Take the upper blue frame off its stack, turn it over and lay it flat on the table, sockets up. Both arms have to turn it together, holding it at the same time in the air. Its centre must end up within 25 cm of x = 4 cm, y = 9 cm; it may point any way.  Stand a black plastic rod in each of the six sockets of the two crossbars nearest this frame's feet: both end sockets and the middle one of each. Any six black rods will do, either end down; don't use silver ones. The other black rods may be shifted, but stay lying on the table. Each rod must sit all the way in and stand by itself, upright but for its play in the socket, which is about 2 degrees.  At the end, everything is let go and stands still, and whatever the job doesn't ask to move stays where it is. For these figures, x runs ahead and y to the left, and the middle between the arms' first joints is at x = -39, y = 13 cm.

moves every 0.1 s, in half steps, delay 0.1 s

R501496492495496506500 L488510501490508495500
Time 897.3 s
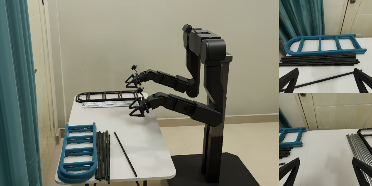C519 R478665759408538494494502600099e594675778 L486665645408538495494500600099e602674639

R501494486493494509500 L478518500479516490500
R504494478491490511494 L457532492463526483486
R507496472487488513494 L444542493454534478486
R507496469484486517491 L438550492448538475483
R508496461482482520494 L438554492446540473491
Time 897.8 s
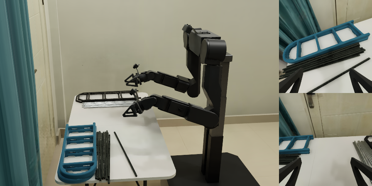C519 R478659753404520482484511598090e595675779 L477672646414551505523530593080e590668626

R508498459482482520490 L436558492446540473485
R508500457482480522493 L435556488446540473490
R506498456480480522490 L437558488446540471485
R506502458482480520493 L435556486446538473490
R506502458482482520491 L435558486446538473484
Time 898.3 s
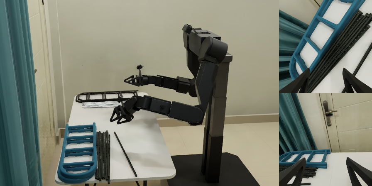C519 R480653740408487462460522589071e596674780 L460686646433574505567557547051e561652613

R502502460484482519494 L435562486446538473490
R499502466487484515493 L433572484454532476488
R496496474489486515500 L433580490462526476494
R496496480491490511500 L453578504477514484500
R495502484493492505500 L470568503493500491500
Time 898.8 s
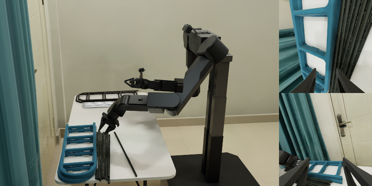C519 R481651733416470454447524581063e594674780 L444699644444583495582556512036e540639615

R497502490496496504500 L491546491497498494500
R496504498 L503526490497498494500
R496504500 L496500500
R496502500 L493494505
R496502500 L493496505
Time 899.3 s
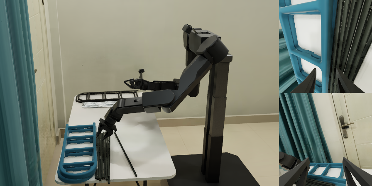C519 R481651732418468453445525580063e593674780 L444705643447584493584554512036e535637620

L495496506
L495498508
L497498508
L499500506
hold
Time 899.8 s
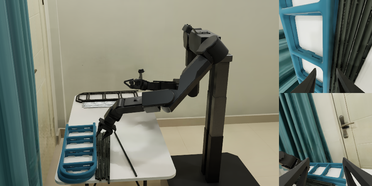C519 R480651732418468453445525580063e592674780 L443705643447584493583554512036e534636622

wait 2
L490514503
L482526504500500502500
L484536503
L490536495
L497528486
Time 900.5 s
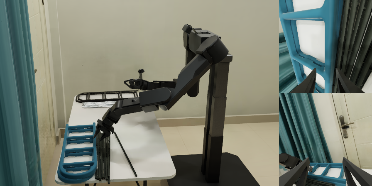C519 R480651732418468453445525580063e592674780 L439710646445583495582556511036e531635626

L495522484
L493518489
L494516495
L498510496
L499512492
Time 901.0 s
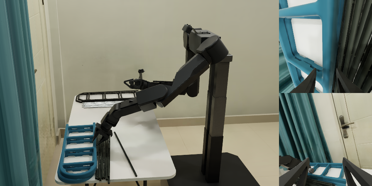C519 R480651732418468453445525580063e592674780 L438714645445584494583555512036e527633632

L495514489
L495514493
L498512496
L503508492498500498464
L503504488498500498464
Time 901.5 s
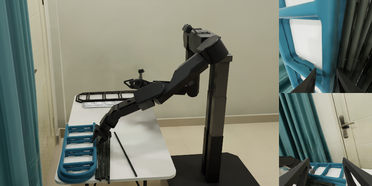C519 R480651732418468453445525580063e592674780 L436716645445584494583555511022e524631636

L503502490498498500479
L503502490498498500479
L503502494500500500479
L503502492
L502502496
L501502494
L501500494
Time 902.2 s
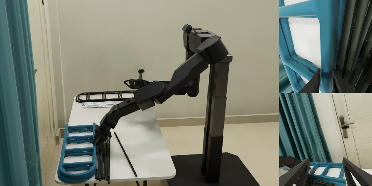C519 R480651732418468453445525580063e592674780 L436716644445584494583555511022e524631636

hold
hold
L501500494
hold
hold
hold
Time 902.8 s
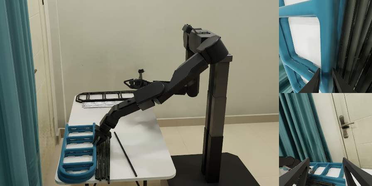C519 R480651732418468453445525580063e592674780 L436716644445584493583555511022e525631634

R501498492496496504500 L502478498
R503498486493494509500 L504456498
R502502478491490515500 L501428508504502504490
R503506468488486517500 L498410524507504507490
R501510466488484517494 L496394542511510509490
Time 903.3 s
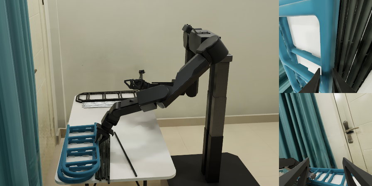C519 R482649728426454451437525573063e588674780 L441708640449586490585551511021e530633625

R501508464486484519494 L502386542509512509490
R501512464488484519495 L511380537509512509490
R502512462488484519500 L517378536511510509490
R502512462488484519500 L519378534511510509490
R502510460486482519500 L519376536511512509490
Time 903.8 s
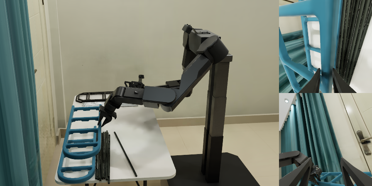C519 R483648721446432451422519560055e577673779 L446682647448586500585551508021e537633614

R500510460486482519500 L523376536509512509490
R500510458486484519500 L527380539511512509490
R502508458486484519495 L534386547513514509490
R504506452486482519495 L542394550513516507490
R505504448486480519500 L549408561517518508490
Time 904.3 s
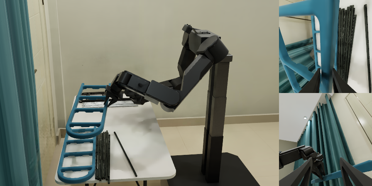C519 R485648714469416456411508546049e562670776 L456655656448584513585552503021e540633610

R503502450486482519500 L554418569517518508490
R503496448486482519500 L561426574517520508490e504478474
R505492444486482521500 L564430572517522508490e503464464
R503468444491486515500 L565434558509524507490
R499448444495490508500 L556426565513522509490
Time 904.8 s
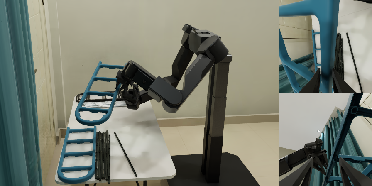C519 R485645705491407464406496533049e548666770 L472639672451580535585553499021e542631606

R505442462493494505500 L545436558511518509490e488462483
R507442472494496503500 L536454545507514507490e490456479
R507460485496498504500 L521474516500508504490
R507478495495500506500 L505486509
R507488495 L501490508
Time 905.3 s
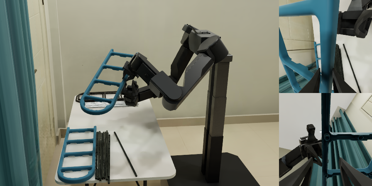C519 R485637700493407464405496530049e545665766 L479631680452576544583556495021e541625602

R505490492 L501490508
R505490492 L501490508
R505490492 L499490508
R505490492 L499492506
R505492494 L501494506
R502496498 L502498504
hold
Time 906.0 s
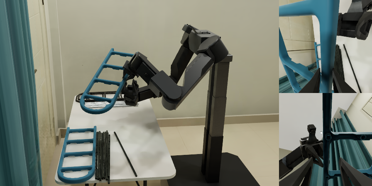C519 R485636699494406465405495530049e545664765 L479630680452575544583556495021e540625602

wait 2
R499486490500498502500
R496470480502496504500
R494458479501496506500
R493458485499496506500 Le499478488
R497468492 Le499474484
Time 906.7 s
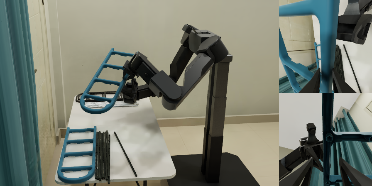C519 R484629695498407463404491528049e543663763 L480630682453575546583556494021e540624602

R497472494 L499502488494498501490
R501472494 L497502488
R501472494 L498500498
R500482498498500500460e493496505
R500492502498500500460e493496509 Le501486490
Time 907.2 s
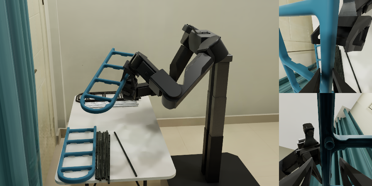C519 R484623693498406465405492529025e542663762 L480630681452575545583556495021e540622601

R502502498502498500467 Le501486492
R500506504502500498485
R500506504502500498485
R500506504502500498485
R502502504506498497490 L502500502506498499490
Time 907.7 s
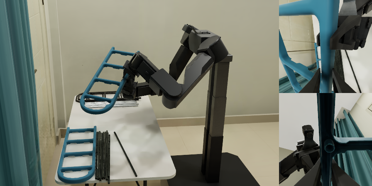C519 R484622693498407464404491528016e542663763 L480630681452575545583556495021e541621600

R504496502513496495490 L504498502512496497490
R508494501521494494490 L512502503521496492490
R510492499525494490490 L516500503529494491490
R512490499529494491490 L518500504533494491490
R514488499529492493490 L518498506535494491490
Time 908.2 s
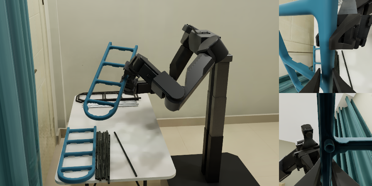C519 R484620692494417445403493521016e543663769 L481630681453569556586551509021e545626599

R514488497531492493490 L518498506535492491490
R514488497531492493490 L520500506537492491490
R514492495531492495490 L518500506537494493490
R513494493531492495490 L518500504537494493490
R511494491533492495490 L516500501537492493490
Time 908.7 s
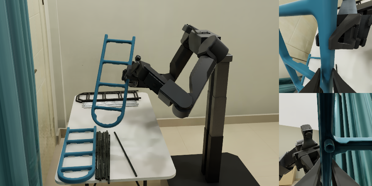C519 R486618689493440420401497511016e542661778 L485631683453550573588537531021e557637598

R511494489532492497490 L514500501537492495490
R511494489532492499490 L512500501537492495490
R509498489532492497490 L510502501537492495490
R509500489534492499490 L510504503539492496490
R509502487534494499490 L508506501539492496490
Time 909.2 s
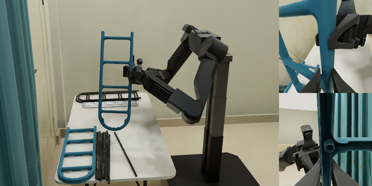C519 R489618686497464407400498504016e537655785 L488632683451530582587523544021e567646601

R507506487534494499490 L506506501538492498490
R507508487534492499490 L506508501538490498490
R505512484536494499490 L504514500539490496490
R506516482536494501490 L504514498538492498490
R505518484534494501490 L502516498538492498490
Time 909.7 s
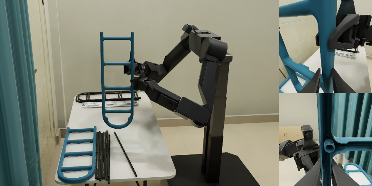C519 R491619682503495400400499497016e528645789 L491634684446504584584506554021e579657607

R506520482536494501490 L502518498538492498490
R505524484536496501490 L502520498538492498490
R505524484536496501490 L502522498538494498490
R505528484536496501490 L502522498538494498490
R506530482536496501490 L500524498538492498490
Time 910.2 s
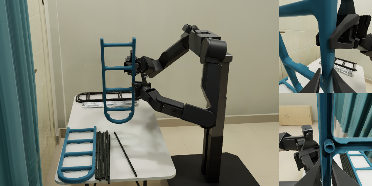C519 R493625677508530405400500491016e519635788 L492638684442475578582487556020e588665617

R506532482536496503490 L502524496540492500490
R508534481536494503490 L501526494540492500490
R506536480536496501490e475480466 L499526492538492500490
R502538480536496501490e477482462 L497530492538492500490
R500542480536498501490 L497534490538492500490
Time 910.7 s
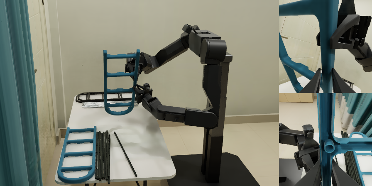C519 R495632674510556418401499487016e513628784 L494643684441452566581474553020e592670627

R500546480536498503490 L497534490538492500490
R500548482536498503490 L497536490538494500490
R499550484536500503490 L495536489540494500490
R499552484538500505490 L495538491538494500490
R497552486538500505490 L493538491538494502490
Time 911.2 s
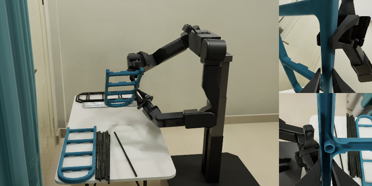C519 R497642671510579439401500484016e508621774 L496649683443432546581461544020e592673637

R495552486537500507490e474452455 L491538491538494502490
R493554489535500507490e474444455 L489536491538494502490
R495548493533500507490 L490534495534494501490
R494546495530502505490 L492532495530496501490
R494530495518502504490e490472473 L493522493518496498490
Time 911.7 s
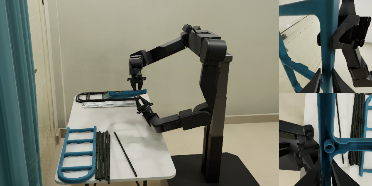C519 R498653668506593463402500483016e504613765 L496657682446419523583454533020e588675645

R492514497508502503490e491474487 L491508493508496497490
R494502499 L492500495504496498490
R496502500 L494502497
R496504500 L494502497504498498490
R496504500 L494502497
R496504500 L496500498
